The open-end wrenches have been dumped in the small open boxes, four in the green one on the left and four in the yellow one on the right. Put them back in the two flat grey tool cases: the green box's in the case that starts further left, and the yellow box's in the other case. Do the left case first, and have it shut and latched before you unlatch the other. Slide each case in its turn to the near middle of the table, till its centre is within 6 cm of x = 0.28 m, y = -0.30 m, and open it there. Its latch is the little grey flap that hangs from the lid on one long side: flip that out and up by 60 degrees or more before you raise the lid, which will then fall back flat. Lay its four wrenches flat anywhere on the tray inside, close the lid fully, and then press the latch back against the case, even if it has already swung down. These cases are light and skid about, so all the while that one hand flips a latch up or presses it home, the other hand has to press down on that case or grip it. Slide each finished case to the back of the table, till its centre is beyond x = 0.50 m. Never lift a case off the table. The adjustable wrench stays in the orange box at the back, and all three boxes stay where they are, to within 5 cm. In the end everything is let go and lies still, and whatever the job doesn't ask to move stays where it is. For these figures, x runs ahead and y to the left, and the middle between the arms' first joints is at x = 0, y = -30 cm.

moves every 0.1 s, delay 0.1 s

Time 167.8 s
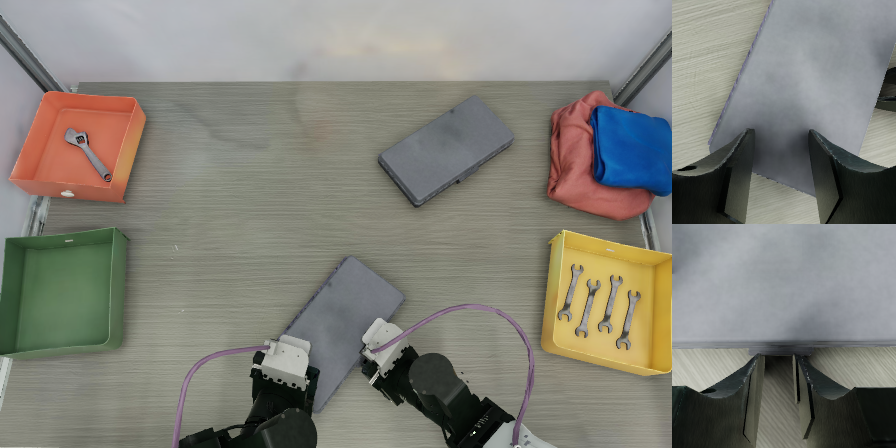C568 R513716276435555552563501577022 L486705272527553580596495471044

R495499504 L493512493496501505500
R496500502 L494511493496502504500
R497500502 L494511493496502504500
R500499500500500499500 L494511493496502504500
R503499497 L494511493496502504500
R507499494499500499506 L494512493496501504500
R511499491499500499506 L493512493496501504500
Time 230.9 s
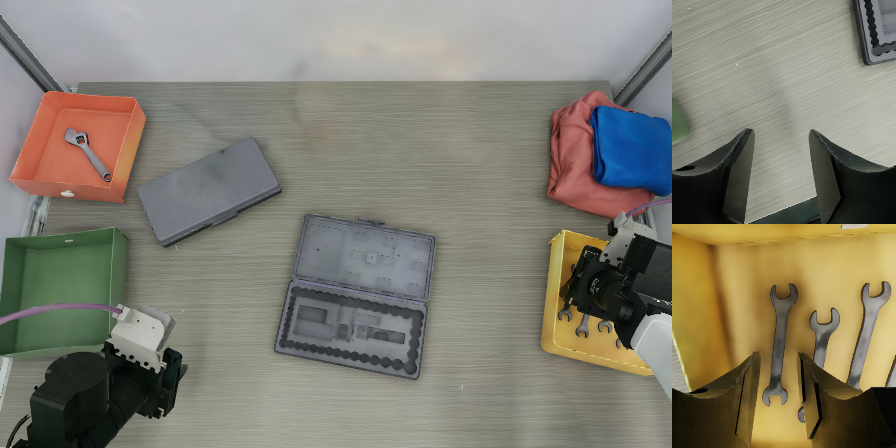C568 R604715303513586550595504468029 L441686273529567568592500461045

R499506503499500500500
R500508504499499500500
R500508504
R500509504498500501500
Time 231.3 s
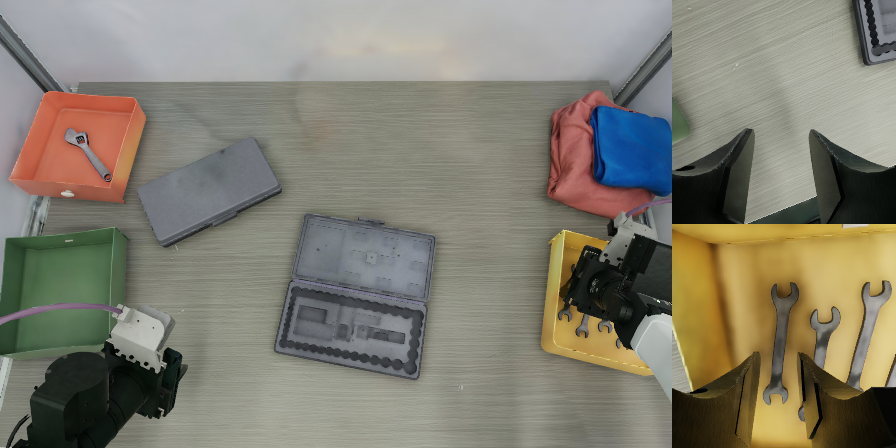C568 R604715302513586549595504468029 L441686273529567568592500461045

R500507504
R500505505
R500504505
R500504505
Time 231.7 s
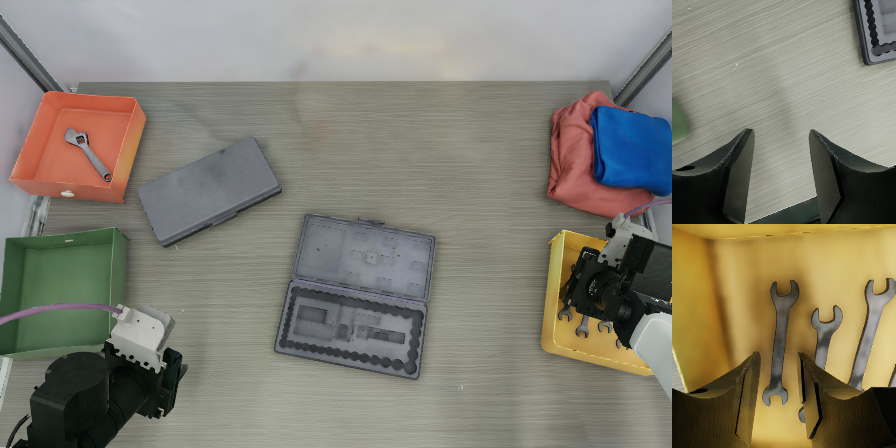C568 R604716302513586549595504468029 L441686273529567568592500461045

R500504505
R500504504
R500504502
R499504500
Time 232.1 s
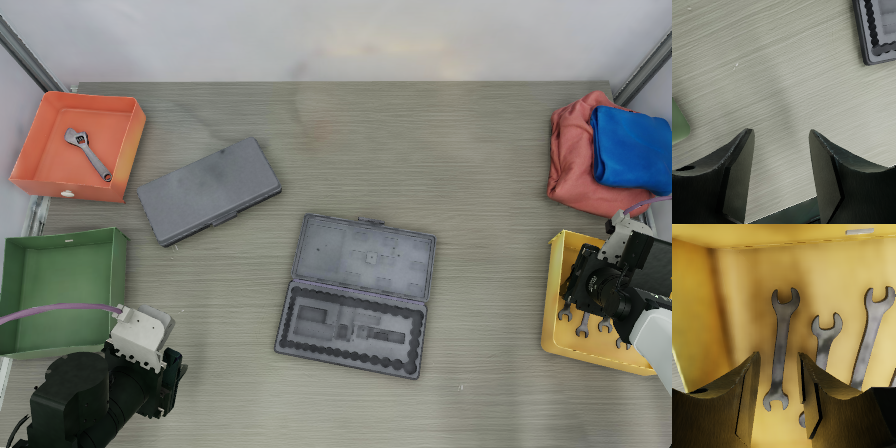C568 R604716304513586549595504468029 L441686273529567568592500461045

R499504499
R499504499
R499504499
R499504499
R499504499
R499504499
R499504499
R499504499
R499504498500500500479
R499504499500500500479
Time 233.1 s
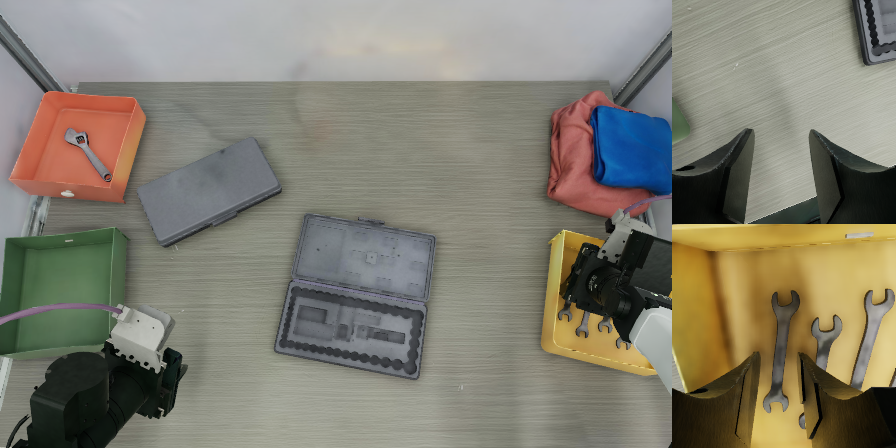C568 R605716304514586549595503468023 L441686273529567568592500461045

R498504498500500501485
R498504498499499501487
R498504498500499501487
R498504498500499501487
R497499496
R496494494501499501490
R497475491502499500490
R496455487
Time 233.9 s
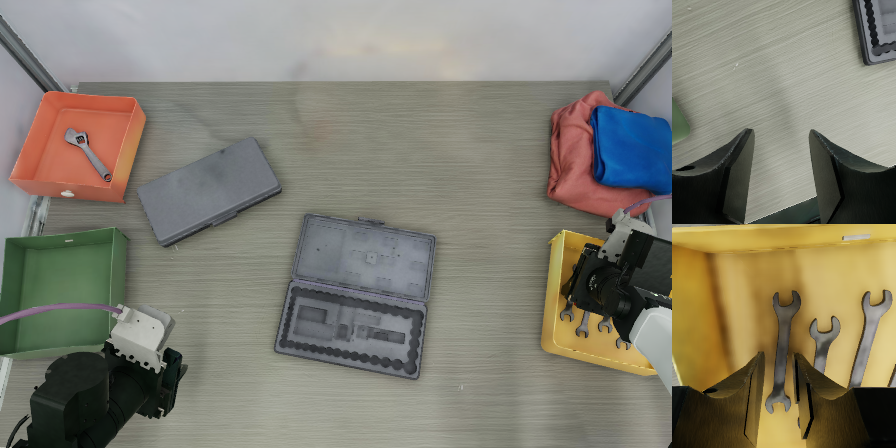C568 R605716304514586549595503468021 L441686273529567568592500461045

R492432488503498500490
R490412494506497499490
R466423501508490499490
R439446499508482500490
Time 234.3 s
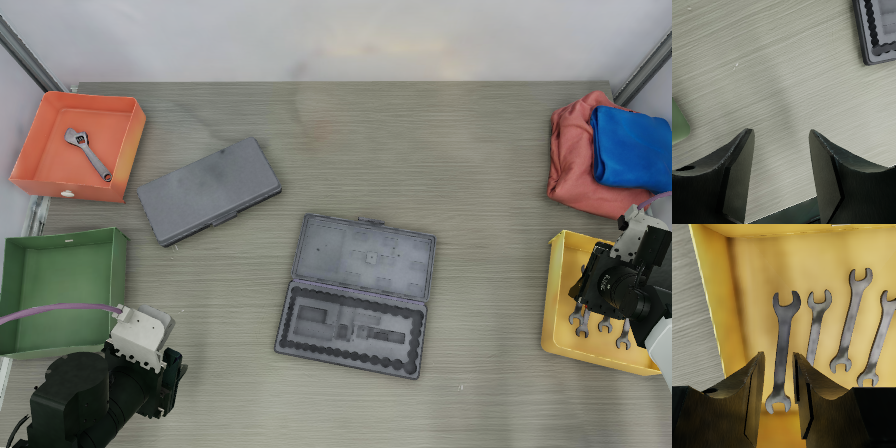C568 R602698303514585551595503470021 L441686273529567568592500461045

R413475489504476501490
R405491483501475502490
R406496480500477502490
R410494482501479502490
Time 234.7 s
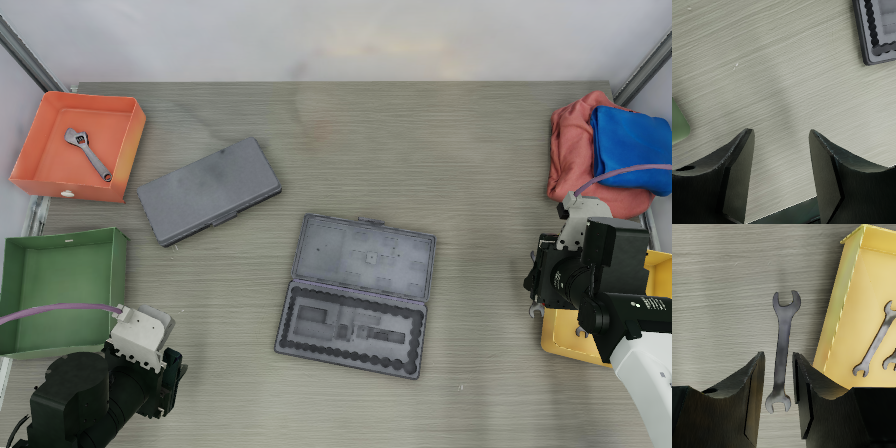C568 R572694301496585553600505501021 L441686273529567568592500461045

R412491485503479502490
R414491486504480502490
R416493489505480502490
R416494495505480503490
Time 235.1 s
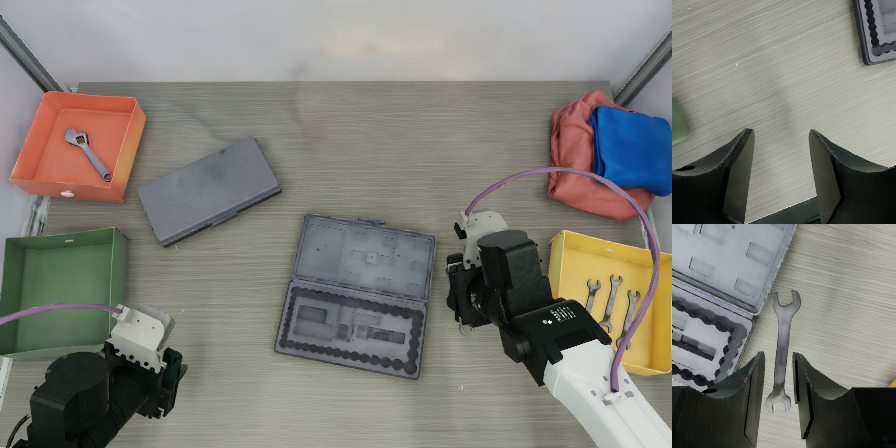C568 R542696294480586547595506529021 L441686273529567568592500461045

R418493502507484504490
R419491508509488505490
R422492509509495506490
R424495509509500506490
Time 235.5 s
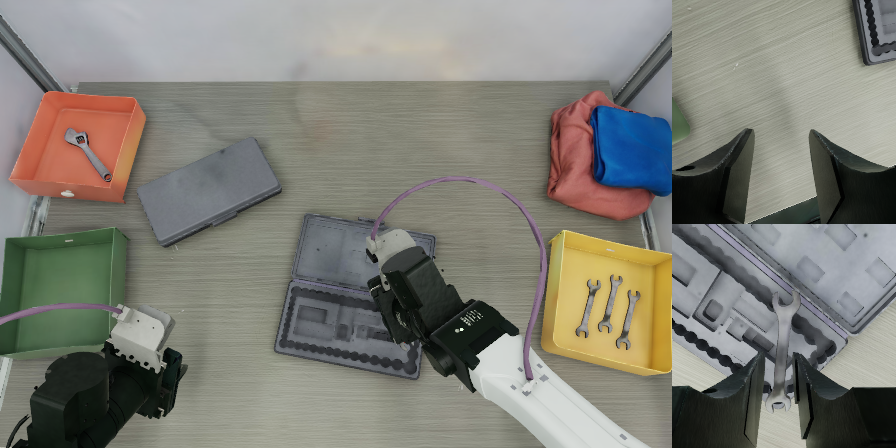C568 R517702290471587540587506548021 L441686273529567568592500461045

R430498508508504505490
R434500508508505505490
R448496509507505506490
R460492511507505506490
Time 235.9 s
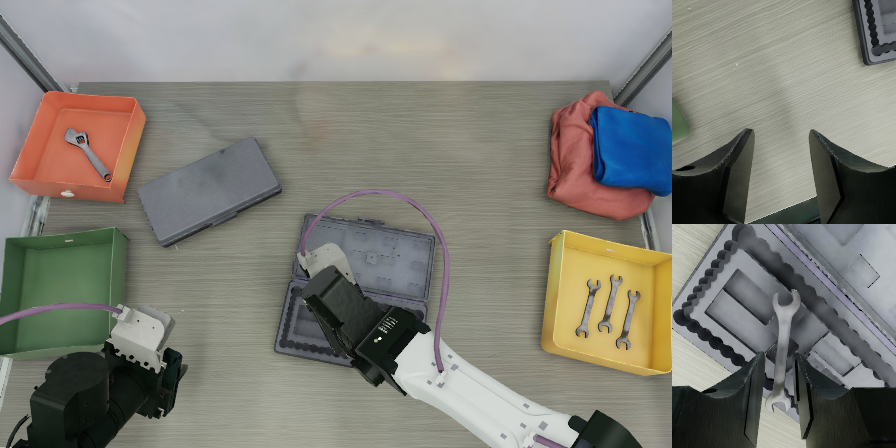C568 R497709288471587540586505551021 L441686273529567568592500461045

R477484514507505506490
R486479516507505506490
R490477516507504506490
R491478515507503506490
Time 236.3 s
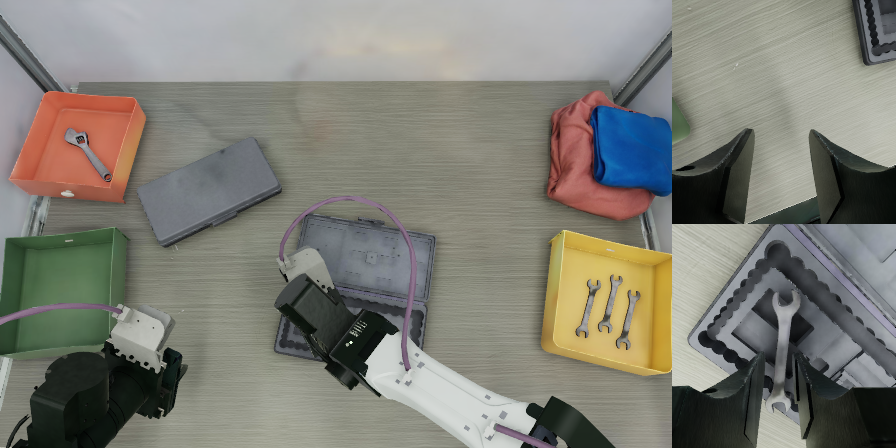C568 R493711288472587540587505549021 L441686273529567568592500461045

R492478514507503506490
R492478514507503506490
R493479512506502505490
R494482510505502504490
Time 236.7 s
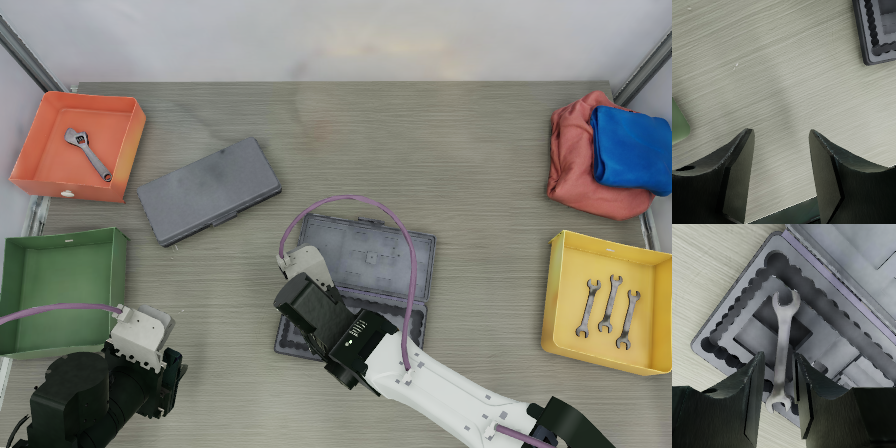C568 R492709290471585543587505548021 L441686273529567568592500461045

R496485506503501503490
R499489503502501502490
R501492501
R501495500
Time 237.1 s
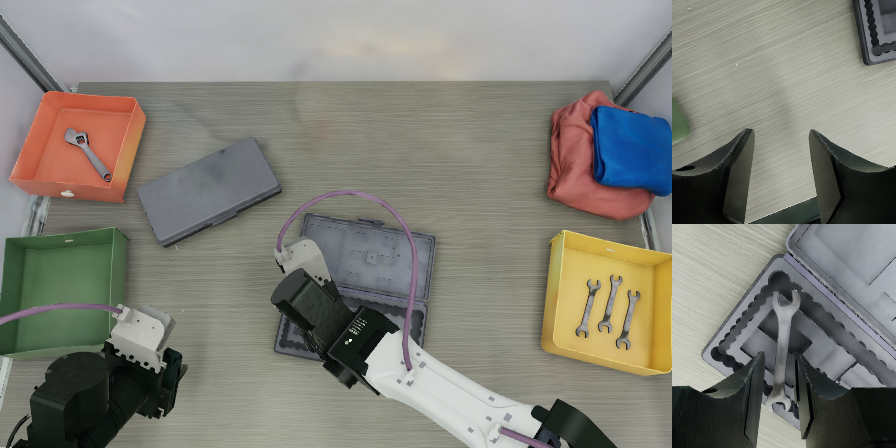C568 R491706291469583546588506548021 L441686273529567568592500461045

hold
R502502499
R502503499
R502503499
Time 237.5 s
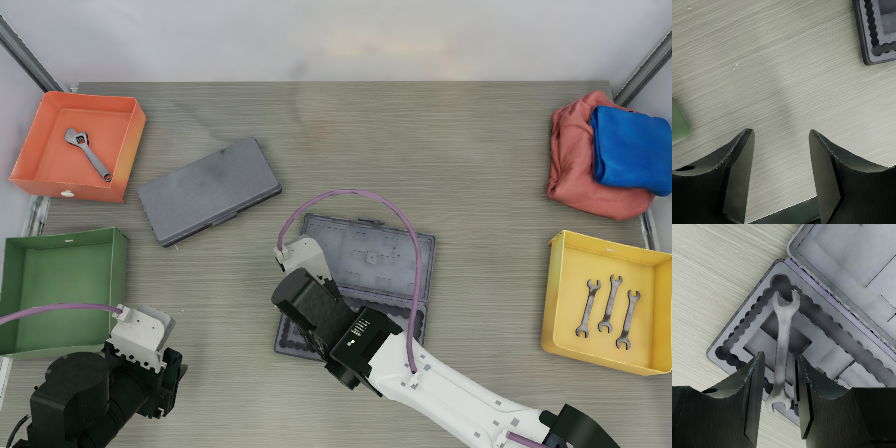C568 R490705291469583547588506548021 L441686273529567568592500461045

R501503498
R501503498
R501503498
R502503499
R501503499
R501503499
R502508498498499497490
R502513498496499495490
R502520498496500495490
R501527499495500495490
R502530498496499495490
R503528498496500496490
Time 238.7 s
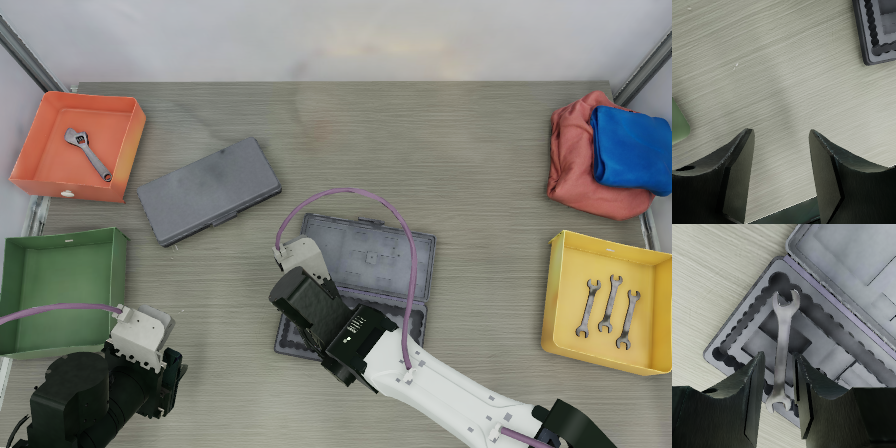C568 R491708291472585545588505547021 L441686273529567568592500461045

R501520498498499497490
R500514499
R500512499
R501512500
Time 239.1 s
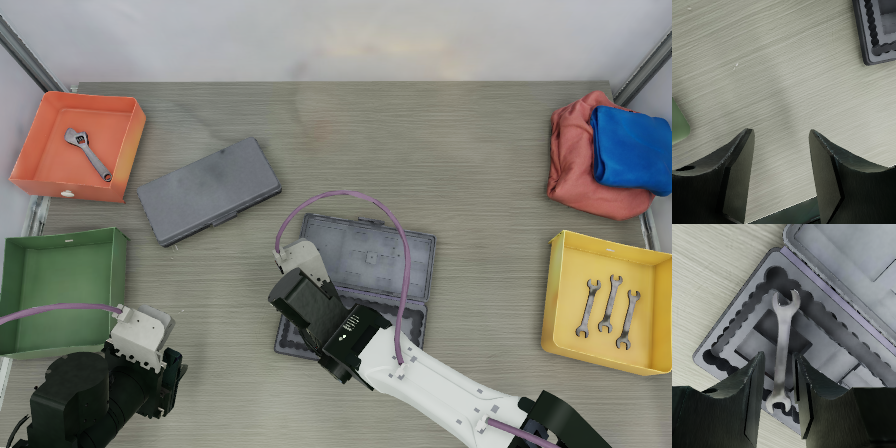C568 R491710291473586544588504547021 L441686273529567568592500461045

R501512499
R500512499
R501512499
R501510499
R502506499
R502503499
